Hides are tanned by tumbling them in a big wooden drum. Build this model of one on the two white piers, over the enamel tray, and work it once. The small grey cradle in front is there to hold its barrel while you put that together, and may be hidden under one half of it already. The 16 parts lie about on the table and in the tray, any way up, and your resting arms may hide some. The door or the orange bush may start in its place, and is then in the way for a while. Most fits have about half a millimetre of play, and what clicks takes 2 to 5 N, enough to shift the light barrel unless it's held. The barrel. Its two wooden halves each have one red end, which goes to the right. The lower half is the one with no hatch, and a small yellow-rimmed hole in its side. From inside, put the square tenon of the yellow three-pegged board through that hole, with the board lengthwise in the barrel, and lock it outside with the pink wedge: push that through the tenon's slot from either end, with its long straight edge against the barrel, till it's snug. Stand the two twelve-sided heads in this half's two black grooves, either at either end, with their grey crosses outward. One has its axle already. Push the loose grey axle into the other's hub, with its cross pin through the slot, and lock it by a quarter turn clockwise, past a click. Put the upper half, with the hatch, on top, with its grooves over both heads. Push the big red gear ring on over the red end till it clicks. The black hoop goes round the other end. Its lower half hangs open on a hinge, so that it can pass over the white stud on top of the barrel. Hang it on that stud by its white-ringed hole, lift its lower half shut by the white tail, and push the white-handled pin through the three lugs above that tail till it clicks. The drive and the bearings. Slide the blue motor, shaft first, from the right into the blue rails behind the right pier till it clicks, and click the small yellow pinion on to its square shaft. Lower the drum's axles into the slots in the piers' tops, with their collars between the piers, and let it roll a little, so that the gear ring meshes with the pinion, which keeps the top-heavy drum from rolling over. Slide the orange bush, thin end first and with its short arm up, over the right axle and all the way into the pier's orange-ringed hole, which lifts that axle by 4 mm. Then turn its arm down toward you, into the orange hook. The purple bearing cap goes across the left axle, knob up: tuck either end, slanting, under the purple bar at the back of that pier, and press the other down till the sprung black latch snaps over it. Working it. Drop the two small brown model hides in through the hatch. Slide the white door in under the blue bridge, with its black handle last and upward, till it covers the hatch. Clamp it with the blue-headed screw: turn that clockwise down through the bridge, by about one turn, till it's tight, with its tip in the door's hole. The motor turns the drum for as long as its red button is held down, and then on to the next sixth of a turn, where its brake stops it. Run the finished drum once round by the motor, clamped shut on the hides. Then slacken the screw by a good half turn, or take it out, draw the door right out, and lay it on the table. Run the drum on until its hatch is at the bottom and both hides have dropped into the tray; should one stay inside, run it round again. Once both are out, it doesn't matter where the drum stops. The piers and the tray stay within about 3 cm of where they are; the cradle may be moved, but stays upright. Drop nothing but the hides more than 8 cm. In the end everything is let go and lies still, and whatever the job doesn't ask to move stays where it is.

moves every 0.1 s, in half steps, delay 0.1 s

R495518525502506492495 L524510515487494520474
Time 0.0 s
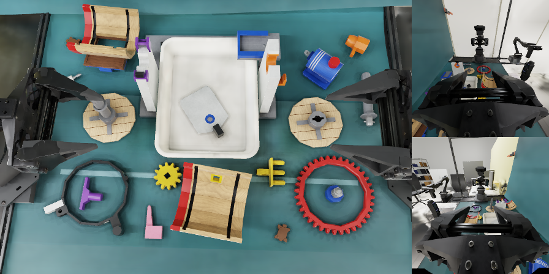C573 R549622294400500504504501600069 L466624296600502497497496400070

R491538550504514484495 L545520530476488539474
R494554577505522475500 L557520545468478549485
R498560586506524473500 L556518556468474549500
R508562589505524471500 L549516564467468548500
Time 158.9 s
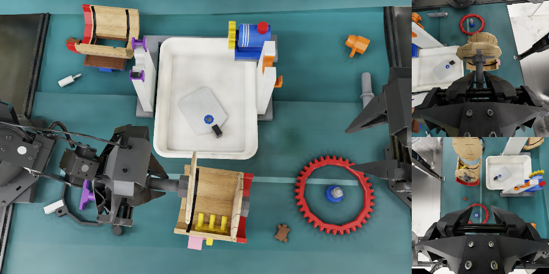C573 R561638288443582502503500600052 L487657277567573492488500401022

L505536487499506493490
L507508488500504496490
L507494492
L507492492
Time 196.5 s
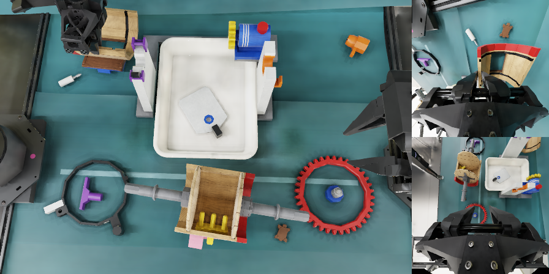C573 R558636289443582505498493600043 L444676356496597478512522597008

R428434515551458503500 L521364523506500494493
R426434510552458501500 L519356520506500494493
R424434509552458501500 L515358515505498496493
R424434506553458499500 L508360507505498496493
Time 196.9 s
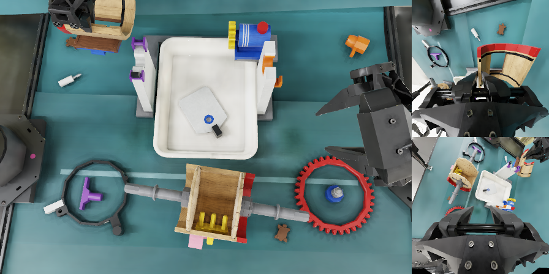C573 R546627292441579516473462589047 L445656358496597477513523597008

R425436504553460499500 L504360502505500496493
R424436501554460498500 L508364482500508488493
R424436501554460498500 L511372463495516481493
R425438500555462496500 L530416446485528469493
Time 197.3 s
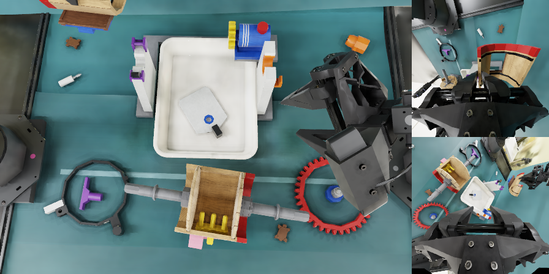C573 R533618294438574527452438562047 L446635357497597475515525596008

R425438500553464495500 L545452436478538458493
R425440495554464493500 L556476432473542453493
R425440495556466494500 L556482428472540451493
R426440493556468494500 L554482427472538448493
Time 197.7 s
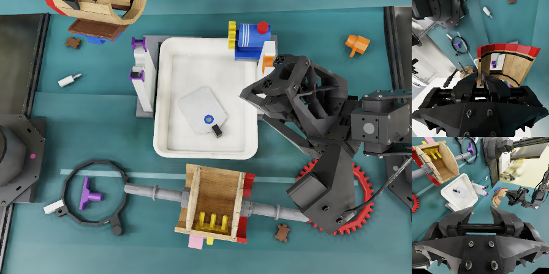C573 R519610295435567537437426525047 L453628346511591460542532585008

R427442492557468492500 L552478426473536446493
R429444488556470490500 L550470430474532444493
R429442488556472490500 L550466430473530442493
R430458498548478492500 L547462432475530438493
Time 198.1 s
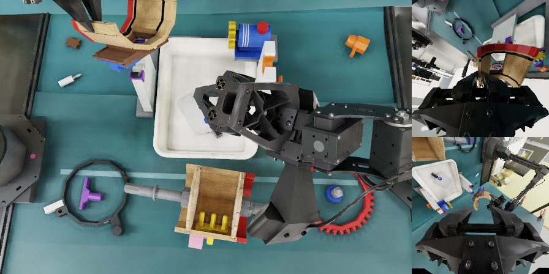C573 R505603295433558546430430485047 L461625334526577441569528567008

R429474509540482494500 L542458436476528436493
R457480508522490498500 L535462444478526436493
R483478506510496503500 L532466451481526435493
R502472505501500507500 L528470458484524434493
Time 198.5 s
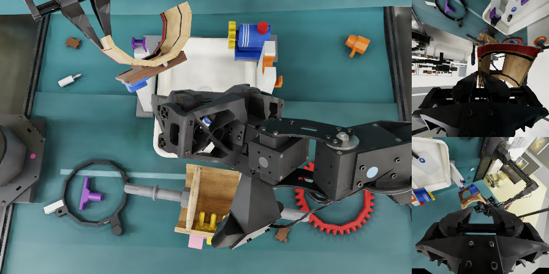C573 R495603295431552551428440464047 L468621324537556426587507549008

R505472503501500507500 L526470462484522434493
R505472503501500507500 L525470468485518432493
R505474503499500506500 L525472471483514431493
R505478503 L524470477484508430493
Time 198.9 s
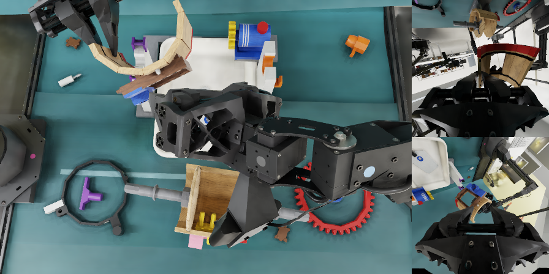C573 R494602295431551551429440463047 L471618317543534416590475536008

R506482501 L522468480485504428493
R505484503 L522468489487498429493
R506486501 L520466493489492430493
R504490500 L519468499489486430493
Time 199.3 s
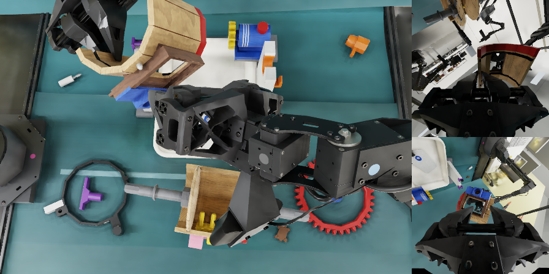C573 R494600295430551551430439464047 L474614314548509413574442535008

R502494501 L519468503489482430493
L515476506491486454493
L509482505495492477493
L506486506497494489493
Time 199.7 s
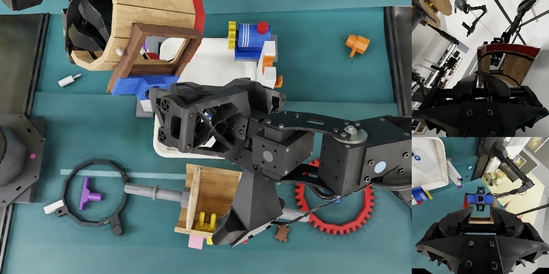C573 R495599295430550550430438464047 L476611313553489416550424541008

L504488505498496492493
L505490503497496494493
L505490503498496495493
L503492504
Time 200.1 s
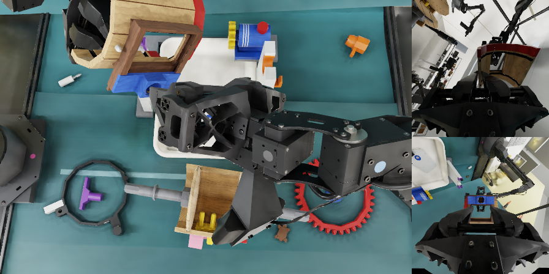C573 R495599295430550550430439464047 L477611313554488417548423542008

L501494503
L500496500
hold
hold
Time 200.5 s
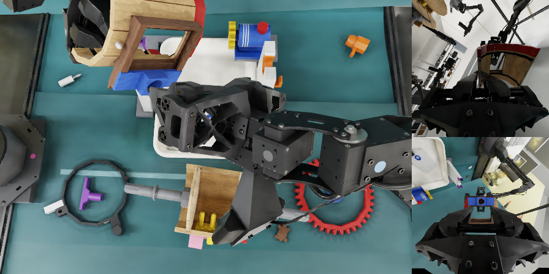C573 R495599295430550550430439464047 L477610314554487417547423543008

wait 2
R489510508
R480518516
R474524522
R473530519498498499500
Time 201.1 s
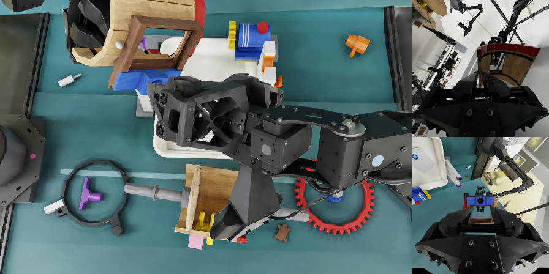C573 R494599297429549550431437464047 L477610314555487417547423543008

R477532508
R479532505
R477536504
R477538505501500494500
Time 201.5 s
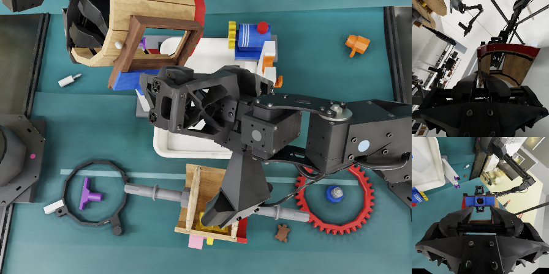C573 R491600300428549549432436464047 L477610314555487417546423543008

R477536508
R478532506
R481528505
R485524503
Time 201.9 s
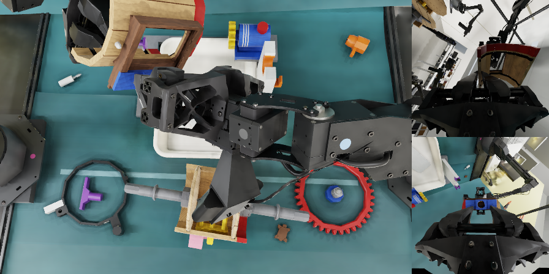C573 R489602301429549550431437464047 L477610314555487417546423543008

R487522499
R489520499
R490518497
R490520497
R490520497
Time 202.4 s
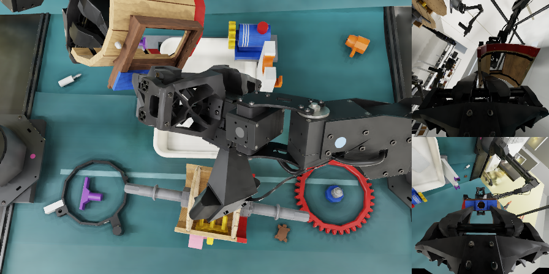C573 R489603301429549550431437464047 L477610314555487417546423543008

R492516498
R494510499
R498506499500500500471
R499504502500500500471
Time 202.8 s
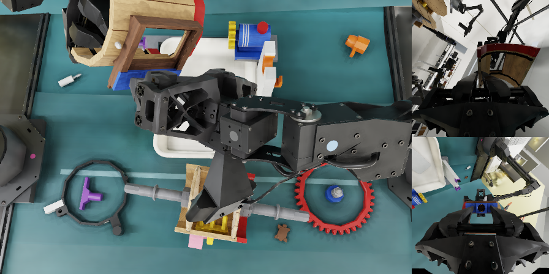C573 R488605301429550550431437464041 L477610314555487417546423543008

R499504502500500500482
R501504503501500498489
R501504503501500498489
R501504503501500498489
R501504503
R501504503
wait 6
L501500498500502500514
L500500500500502500514
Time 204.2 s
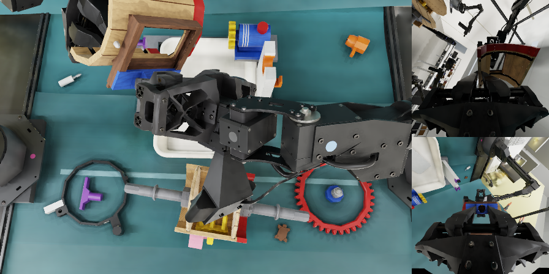C573 R487605301429550549431437464030 L477610314555487417546423543009

L500500500500500500511
R501496498
R502496496 L499504502
R501496494
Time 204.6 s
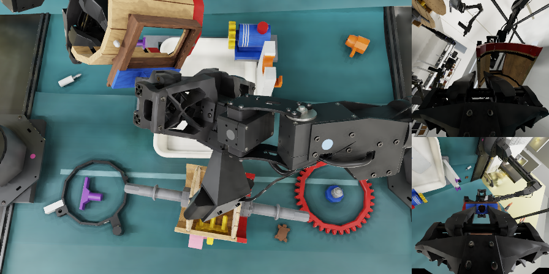C573 R487606302430550550430438464030 L477610313554486417546423543021

R502496496
R501496498
R501496498
R501496498
R501496498
R518496485491506500490 L484506521502502501500
R533494473486510497490 L468512542504502502500
R550486447472512493490 L468534496521512512500
R560474433460514494490 L478552440539520521500
R578460413448514490490 L480562395553528525500
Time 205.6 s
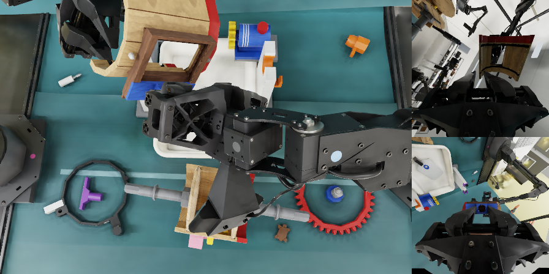C573 R493608297436560549424440475030 L473614315552495414552422536021

R591458397442514484490 L476566382558530523500
R600456389444508478490 L466570397561530518500
R606456387446504474490 L460572412560528515500
R598464392447498471490 L455572432561526509500
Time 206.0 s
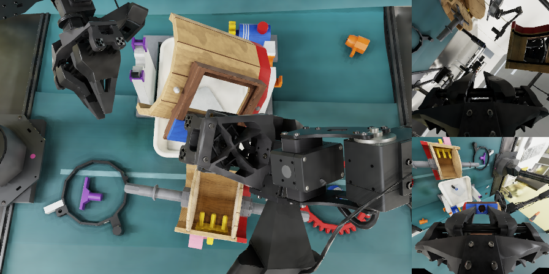C573 R508604280449580531415447500030 L468625296534532411564424498021

R589472401449494467490 L453570444562526504500
R532508433449494465490 L453564460563524498500
R479544459446496461490 L456560471564524496500
R437572490443498462490 L460552485562524491500
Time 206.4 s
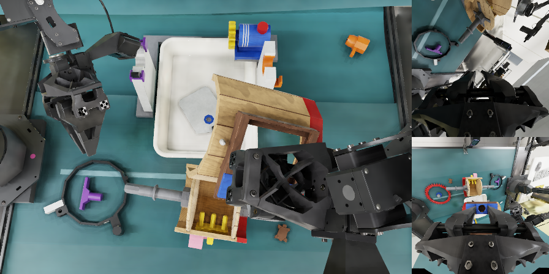C573 R520603264467594503406467510030 L460636286521563425562432460021

R426572510442498464490 L464548494561526488500
R428562522439496471490 L469540506560526483500
R434552525435494473490 L475532512560526478500
R456560505448494483490 L483522518557526475500
